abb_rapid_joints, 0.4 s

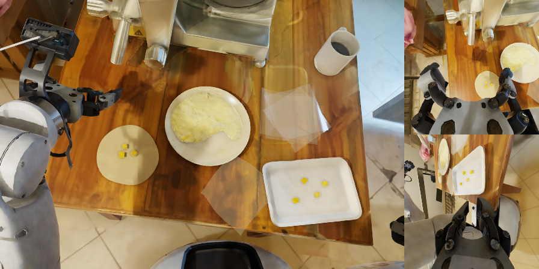R joints -139 -79 128 -127 -8 -22 66, 183 -274 88, 55 61 -57, 1 -69 -72, 16. L joints 89 -75 -111 -118 58 -25 -65, 451 346 184, 77 -20 -60, -27 -96 -2, 120. Camera 151 197 698, 36 -12 -93, -4 -99 11
T_ROB_R: MoveAbsJ [-138.8,-79.1,127.5,-127.2,-8.1,-22.1,66.3], vmax, fine, tool0;
T_ROB_R: g_MoveTo 16.4;
T_ROB_L: MoveAbsJ [88.8,-74.9,-111.2,-118.5,58.0,-24.8,-65.3], vmax, fine, tool0;
T_ROB_L: g_MoveTo 120.2;

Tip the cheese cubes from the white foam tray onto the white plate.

T_ROB_R: MoveAbsJ [-136.5,-79.0,125.3,-124.1,-6.5,-15.4,66.5], vmax, fine, tool0;
T_ROB_R: g_MoveTo 15.7;
